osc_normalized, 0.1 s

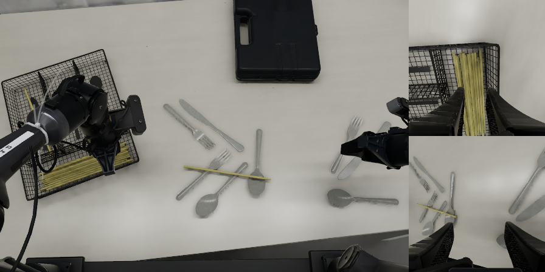R 234 -331 145, 24 49 -84, -5 -85 -52, 59. L 272 183 100, 0 3 -100, -97 -23 -1, 25. Camera -2 0 849, 37 -3 -93, -3 -100 2

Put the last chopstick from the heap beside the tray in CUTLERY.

[0.000, 0.000, 0.000, 0.000, 0.000, 0.000, -0.19, -0.011, -0.085, 0.002, -0.010, -0.004, -0.038, 0.48]
